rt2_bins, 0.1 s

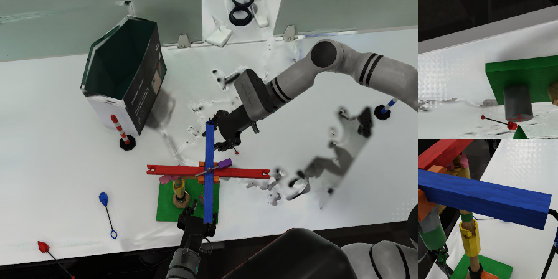R 384 -138 183, 17 71 -68, 97 -23 1, 34. L 277 -36 104, 57 -65 -50, 75 66 0, 34. Camera 124 49 1017, 30 -20 -93, -57 -82 0

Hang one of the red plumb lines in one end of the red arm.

0 126 123 133 128 128 128 117 128 128 128 128 128 128 118
